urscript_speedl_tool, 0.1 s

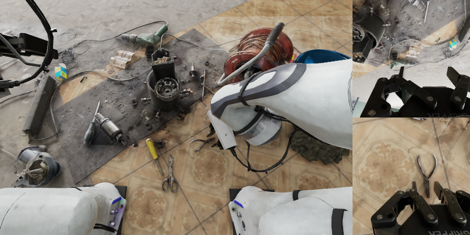R 141 669 173, -38 91 -16, -34 2 94, 42. L -338 302 291, 3 86 50, -100 2 3, 88. Camera 705, -1 92 38, 100 1 0

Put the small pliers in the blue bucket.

speedl(in_tool([0.005, -0.001, -0.002, 0.00, 0.00, 0.00]), a=5) # right
rq_move(134) # right
speedl(in_tool([0.000, 0.000, 0.000, 0.00, 0.00, 0.00]), a=5) # left
rq_move(0) # left
